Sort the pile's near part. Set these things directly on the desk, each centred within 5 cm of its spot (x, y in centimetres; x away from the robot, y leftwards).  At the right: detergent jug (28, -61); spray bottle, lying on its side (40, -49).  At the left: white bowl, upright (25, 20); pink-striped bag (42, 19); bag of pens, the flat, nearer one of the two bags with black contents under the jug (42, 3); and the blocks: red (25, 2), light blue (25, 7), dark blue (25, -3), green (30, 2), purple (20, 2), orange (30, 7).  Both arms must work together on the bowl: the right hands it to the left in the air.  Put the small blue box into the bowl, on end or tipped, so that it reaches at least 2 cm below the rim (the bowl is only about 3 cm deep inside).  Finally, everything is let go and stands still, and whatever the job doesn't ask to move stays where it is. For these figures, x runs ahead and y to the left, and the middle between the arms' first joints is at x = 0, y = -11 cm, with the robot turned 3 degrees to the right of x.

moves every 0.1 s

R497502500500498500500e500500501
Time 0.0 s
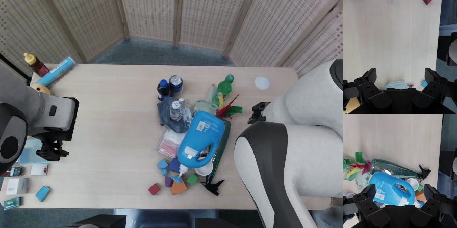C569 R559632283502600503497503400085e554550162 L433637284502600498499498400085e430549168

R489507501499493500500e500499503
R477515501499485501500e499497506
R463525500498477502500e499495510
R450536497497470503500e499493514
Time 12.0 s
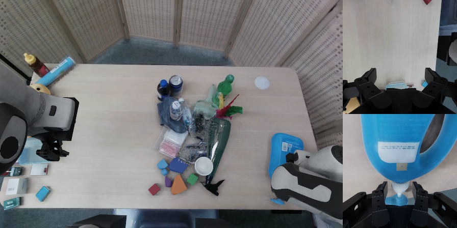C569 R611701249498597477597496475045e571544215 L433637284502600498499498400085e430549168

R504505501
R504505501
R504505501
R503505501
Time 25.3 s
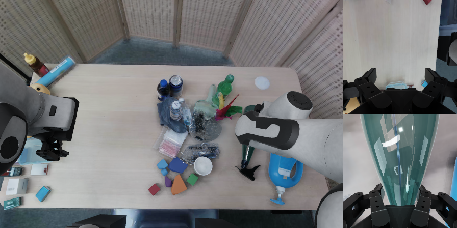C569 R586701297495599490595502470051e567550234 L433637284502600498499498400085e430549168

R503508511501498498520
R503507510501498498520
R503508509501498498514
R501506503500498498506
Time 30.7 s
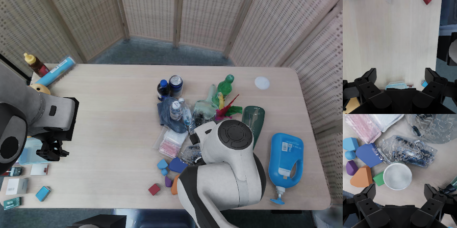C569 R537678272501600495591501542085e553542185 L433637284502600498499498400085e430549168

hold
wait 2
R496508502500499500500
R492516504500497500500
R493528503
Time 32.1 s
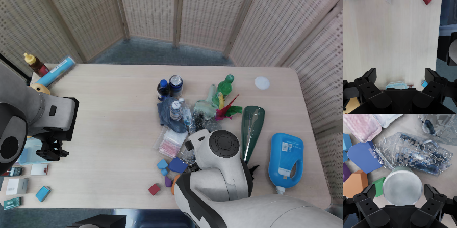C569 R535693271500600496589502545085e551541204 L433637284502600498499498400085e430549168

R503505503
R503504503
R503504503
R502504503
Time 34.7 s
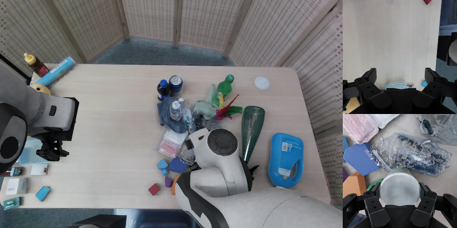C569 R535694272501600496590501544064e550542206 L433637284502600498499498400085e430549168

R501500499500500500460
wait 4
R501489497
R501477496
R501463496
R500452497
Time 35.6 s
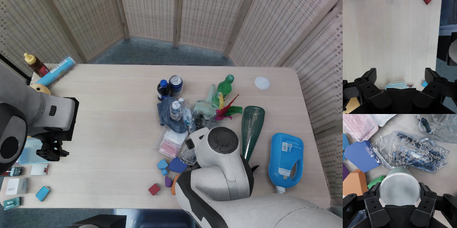C569 R536691271503600494590500544064e551541201 L433637284502600498499498400085e430549168

R499451498
R497456497502499502490
R496469495501498503490
R495482495500498503490
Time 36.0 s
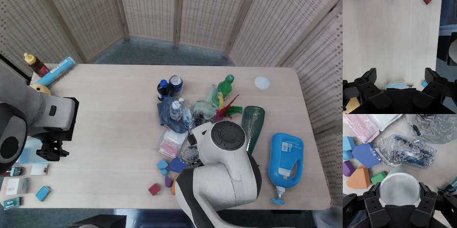C569 R537680272504600496590498543064e552542187 L433637284502600498499498400085e430549168

R495491494500498504490
R495496494499498504490
R495497494499498504490
R495497494499498503490
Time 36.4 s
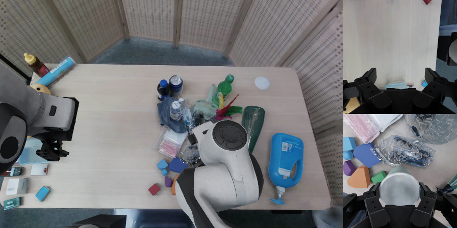C569 R537679272504600496590498543064e552542185 L433637284502600498499498400085e430549168

R494497494499498503490
R494497494499498503490
R494497494499498503490
R494497494499498503490
R494497494499499503490
R495497495500499503490
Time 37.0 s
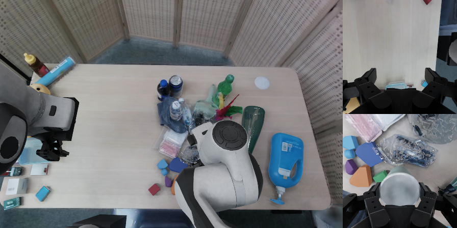C569 R536679272503600495590499544064e552542185 L433637284502600498499498400085e430549168

R497497497
R499498497
R500498497
R500499496
R500499496
R500499497
R500499497
R499499497
R499499497
R499499497
R499499497
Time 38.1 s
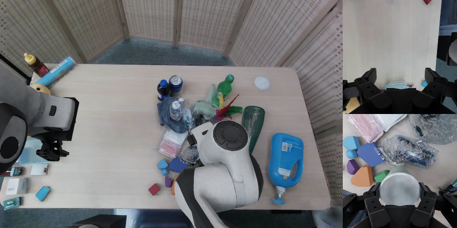C569 R536678271502600495590500544064e553543184 L433637284502600498499498400085e430549168

R488493499502498502490 L502500502499493502500
R477487502505497503490 L503501504497485504500
R458480508508495505490 L506501508495474507500
R444475513511494506490 L508501511493466509500
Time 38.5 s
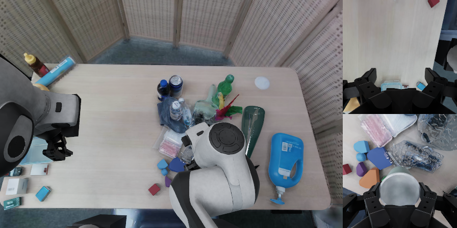C569 R529675272498600499588502547064e554543182 L434638284499600496515496401085e432548170

R431474520515492508490 L509501514491460510500
R424476525517492509490 L510502516491457510500
R420481528517492510490 L510502517490455510500
R418485530516492511490 L511503517490454510500
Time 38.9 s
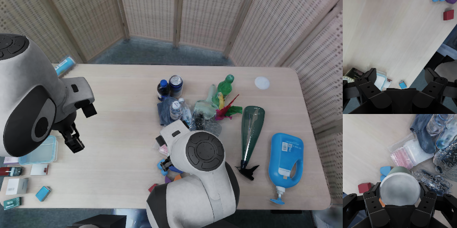C569 R507667278488598516582501557064e556543181 L437639286491599487555494417085e437545180

R417492533515492512490 L511503517490454510500
R416497535514492512490 L512503518490454509500
R421502534512493511490 L513503517490454509500
R426505533510493510490 L513503517490454509500
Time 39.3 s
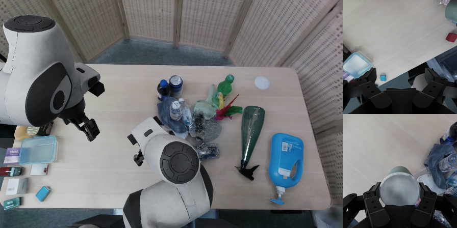C569 R486663286475592530576499565064e552542191 L440640290488596474587497451085e439542193

R440506528507495508490 L516506519489454506500
R452507523505496507490 L519508522488453504500
R468506517503498505490 L522512525487453500500
R479505512502498503490 L523515528486453498500
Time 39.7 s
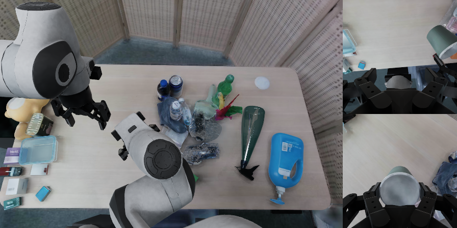C569 R474664291469589533574500567064e547542201 L445642294499593462600499496085e437542206

R486504508 L523519529485454496500
R490502506 L523521528485454495500
R491501506 L523522525485454494500
R491501505 L522521522485454494500
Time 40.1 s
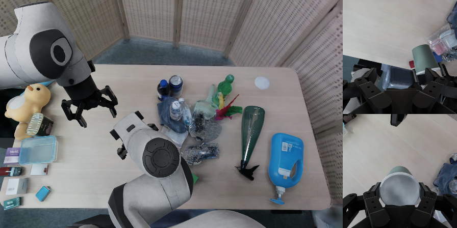C569 R473664292469589533573501568064e546542203 L451649301522586455591498541085e433543220

R491501505 L525525517488462495500
R492502505 L528529514491470497500
R492502505 L529529507495482498500
R492502505 L528527500497489499500
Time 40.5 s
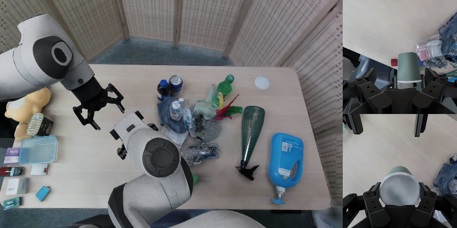C569 R473664292468589533573500568064e546542203 L458656303537581455577500564085e431545227

R492502505 L521518499499494500500
R492502505 L514510500500496500500
R492502504 L508504502501497500500
R494502503 L505502504
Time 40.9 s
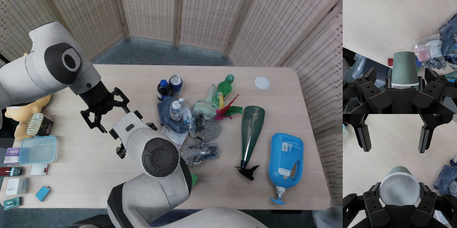C569 R472664293468588534573501568064e545542204 L461659302538581455575501566085e431545229

R496501502 L504502504
R497500501 L504502503
R498500501 L504502503
L504502503
L504502503
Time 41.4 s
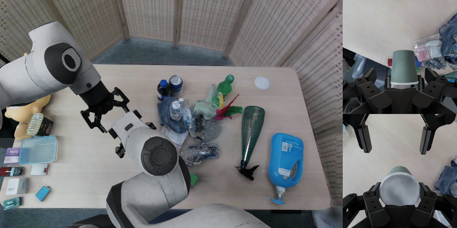C569 R471665293467588534573501568064e545542205 L461659302538581455575501566085e431545229

L504502503
L503502502
L503502501
L502501500
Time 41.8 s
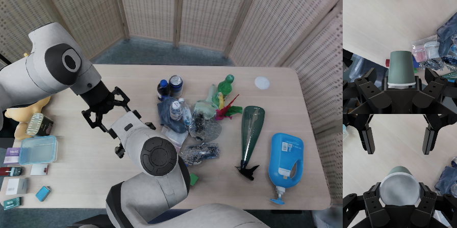C569 R471665293467588534573501568064e545542205 L462660303539581456574501567085e431545228

hold
hold
hold
L504508496
L508516491
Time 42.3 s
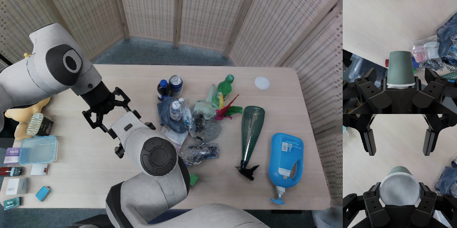C569 R471665293467588534573501568064e545542205 L463661303539581457574500568085e431545229

L513525486
L515530483
L514529484
L512526486
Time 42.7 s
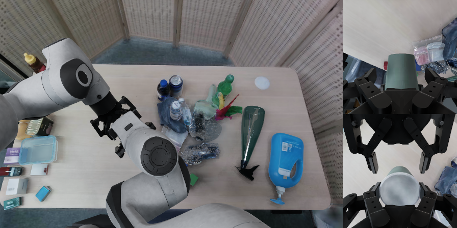C569 R471665293467588534573501568064e545542205 L467669298539581457573501568085e432545229

L509521490
L508517492
L505511496
L503507499
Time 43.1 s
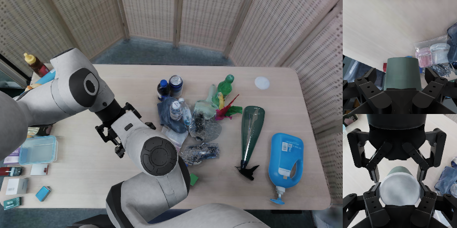C569 R471665293467588534573501568064e545542205 L469673295539581457573502569085e432546230

L502503501
L501502501
L501501501500502499460
L501501501500502499460
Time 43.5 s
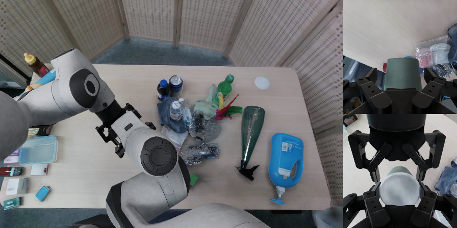C569 R471665293467588534573501568064e545542205 L469674295539581457573502569077e432546230

L501501501500502499460
L501501501500502499460
L501501501500502499460
L501501501500502499460
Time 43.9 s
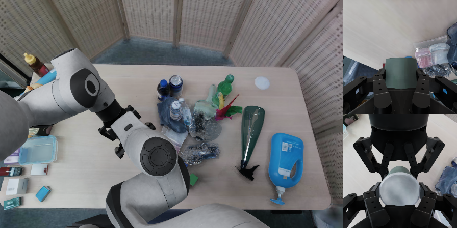C569 R471665293467588534573501568064e545542205 L469674296539582457573501568043e432546230

L500501500500502499460
R501499501 L500501500500502499460
R501498501 L500501500500501499460
R501498501 L500501500500501499460
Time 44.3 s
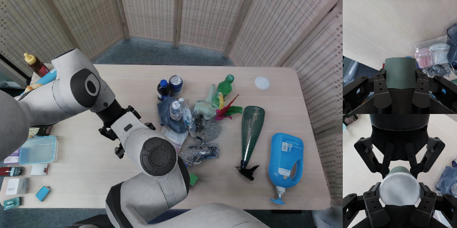C569 R471665293467588534573501568064e545542206 L469674296539581457573501568041e432546231

R501498501
R501498501
R501498501
R501498501
R501498501
R501498501
R501498501
R501498501
R501498501
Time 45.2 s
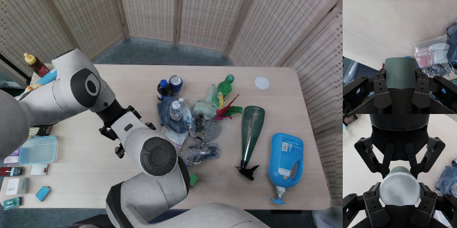C569 R471665293467588534573501568064e545542206 L469674296539581457573501568041e432546231

R500498501
R500498501
R500498501
R500497501
R500497501
R500497501
R500497501
R500497501
R500497501501500500521
R500497501501500500521
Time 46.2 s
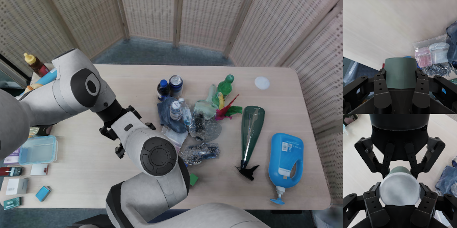C569 R471665293467588534573501568067e545542206 L470674296539581457574500568041e432546231

R500497501501500500521
R501499499500500500515
R501504496499500499507 L499497501
R501506494 L499496502
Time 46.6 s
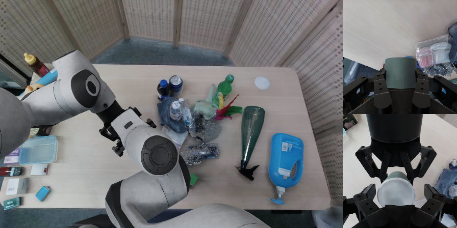C569 R471663295467587536574501568085e545542204 L469675295540580456574500567041e432546232

R501507494 L499495502
R501507493 L499495502
R505495488 L499495502
R509483484 L500495502
R518471477 L500495502
R527463472 L500495502
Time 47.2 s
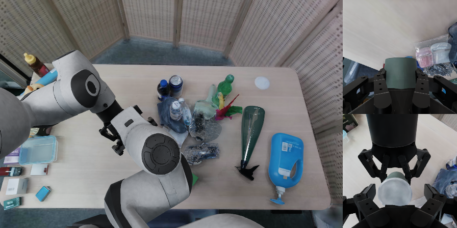C569 R472657294467587536574501567085e548542199 L469675295540580456574500567041e432547232

R533473471495491492500 L490496495497505499490
R537487472492483486500 L480497488493510497490
R543505477488475480500 L464500478487519493490
R547519483485470475500 L453504473482524490490
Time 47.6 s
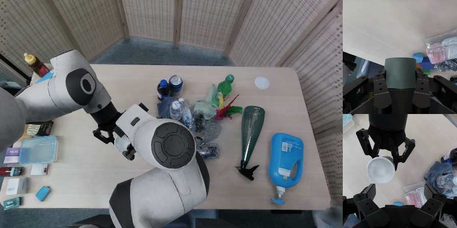C569 R483651288474593525563497578085e555542187 L462674289536576445582503557041e430547234

R550530489484467473500 L448510471478529488490
R551537494483466472500 L447514471476531487490
R553544497483466471500 L447519471478527488490
R554550498484466470500 L446522470480524490490
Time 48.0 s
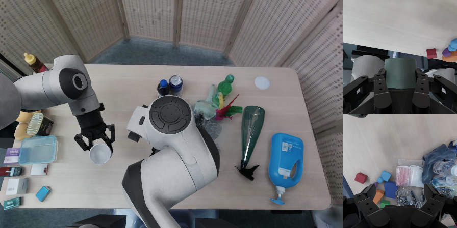C569 R499658287496600507533494594085e555542192 L445678278523558422595503530041e424554246

R556557499487466469500 L443525468483519493490
R557561499490466468500 L440526466486516495490
R555561498493469470500 L444528467488513496490
R551559496494471473500 L448529469489512497490
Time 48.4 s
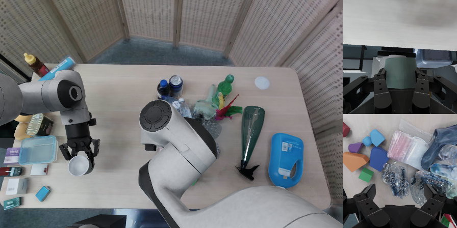C569 R517673288526596504500496600085e550542204 L426686268511546412599502513041e419560254

R539549494495477479500 L461532475491509497490
R528540493496483485500 L473535482494507498490
R514527494498490491500 L486536491497505498490
R505518494499494495500 L494536498499503499490
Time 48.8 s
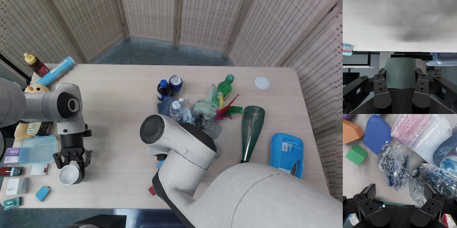C569 R527682288540591506484500599085e548543212 L417695261506539408600501507041e416567260

R500512494499497498500 L499532503
R499509494 L500528505
R499508494 L499520506
R499508494 L499512505
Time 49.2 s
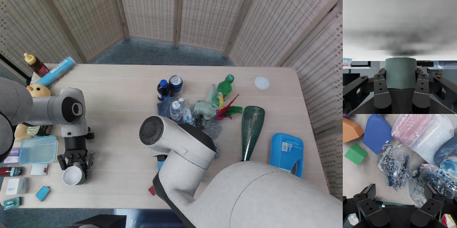C569 R527683288540591507483500598085e547543213 L417702260506538408600500507041e414571264

R499508494 L499507505
R499508494 L499505505
R499508494 L499504505501502501540
R500508494 L500504504501502501540
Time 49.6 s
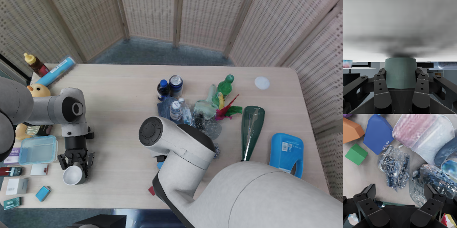C569 R526683288541591507482501598085e547543213 L417702261506538408600500507045e414572265

R500507495 L500504503501502501540
R501505497 L500504503501501501536
R501503499 L500504503501501501528
R501502499 L500504503501501501519
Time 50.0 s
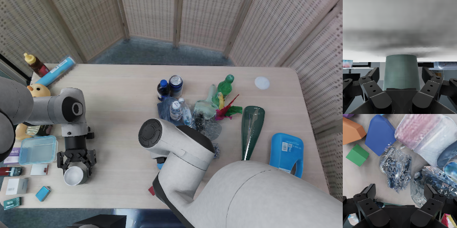C569 R526684287541591507481501598085e547543214 L417702261506538408600500507079e414572265

R500502499 L501501501501501501510
R500502499 L501499499
L501499499
L501499499
L501499499
L501499499
hold
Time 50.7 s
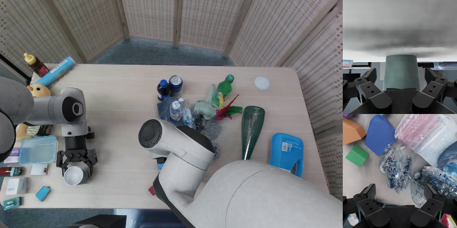C569 R526685287541591507482501598085e547543214 L417703261506538408600500507085e414572265

hold
hold
L500498499
L500498499
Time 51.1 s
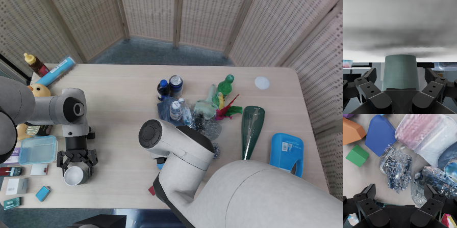C569 R526685287541591507482501598085e547543214 L417702261505539408600500506085e415572264

hold
hold
hold
hold
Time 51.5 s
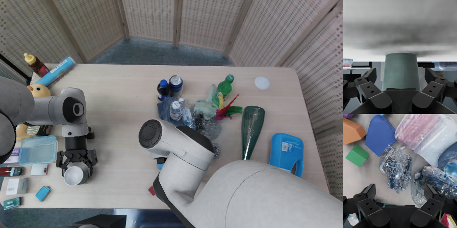C569 R526685287541591507482501598085e547543214 L417702261505539408600501506085e415571264

hold
L500495513
L499490526
L496477536
L493465541
L487452528
